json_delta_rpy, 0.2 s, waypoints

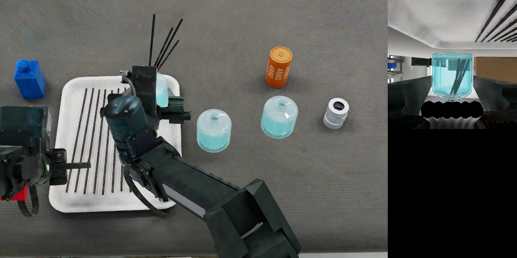R 611 82 85, 95 -5 -29, 5 100 -1, 68. L 433 251 89, 49 4 -87, -7 100 0, 13. Camera -3 -9 879, 55 1 -83, 1 -100 0

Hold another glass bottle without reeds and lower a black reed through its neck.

{"right": {"position": {"x": -0.2, "y": -0.1, "z": -9.4}, "rotation": {"roll": -0.2, "pitch": 0.3, "yaw": 0.0}, "grip": 0.63}, "left": {"position": {"x": -0.2, "y": 0.0, "z": -0.2}}}
